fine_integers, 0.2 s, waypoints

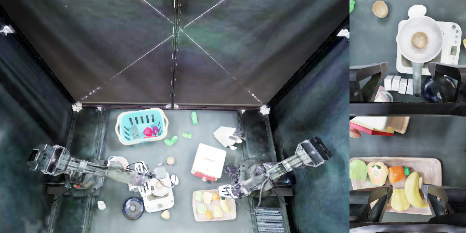R -92 -271 88, -4 15 -99, 3 -99 -16, 45. L -30 114 164, 13 -24 -96, -96 -28 -6, 62. Camera -187 28 1252, 41 -3 -91, 0 -100 4
-9175,-27068,8823,-29848,-539,507,4539,-2990,11406,16400,23975,-18117,3730,6200

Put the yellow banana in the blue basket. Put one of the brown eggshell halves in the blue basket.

-9046,-27340,8429,-30098,-664,239,4520,-2825,10206,15058,24907,-18189,3221,6200
